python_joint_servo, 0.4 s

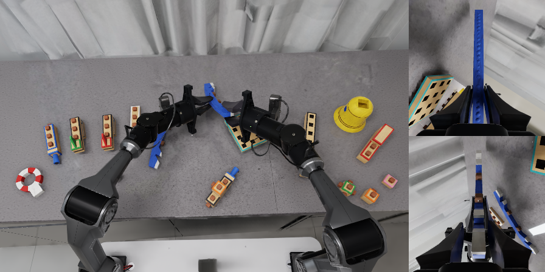R joints 16 90 -66 79 30 23, 419 -65 159, 62 68 -41, -53 -2 -85, 31. L joints -22 109 -82 -90 28 -17, 475 -20 116, 57 -74 -35, 55 3 84, 14. Camera -6 -8 888, 42 1 -91, -2 -100 -2
right.servo_j([0.286, 1.566, -1.154, 1.383, 0.527, 0.395])
right.gripper.move(0.031)
left.servo_j([-0.378, 1.903, -1.429, -1.567, 0.482, -0.292])
left.gripper.move(0.014)

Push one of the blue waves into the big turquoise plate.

right.servo_j([0.140, 1.389, -1.060, 1.264, 0.683, 0.491])
right.gripper.move(0.032)
left.servo_j([-0.376, 1.896, -1.424, -1.571, 0.490, -0.279])
left.gripper.move(0.000)
